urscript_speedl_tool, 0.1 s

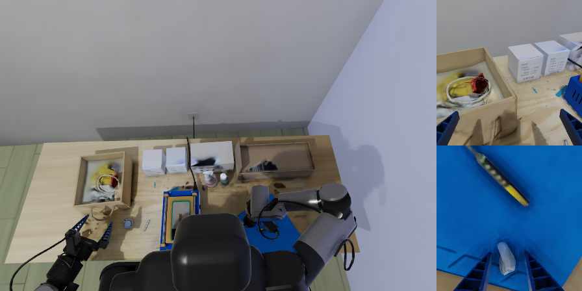R 143 1187 220, 0 100 0, -61 0 -79, 34. L -481 1009 176, 27 25 93, 96 -3 -27, 101. Camera 1205, -1 89 45, 100 1 0

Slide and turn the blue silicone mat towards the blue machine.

speedl(in_tool([0.075, -0.026, -0.207, -0.01, 0.02, 0.12]), a=5) # right
rq_move(170) # right
speedl(in_tool([0.000, 0.000, 0.000, 0.00, 0.00, 0.00]), a=5) # left
rq_move(0) # left
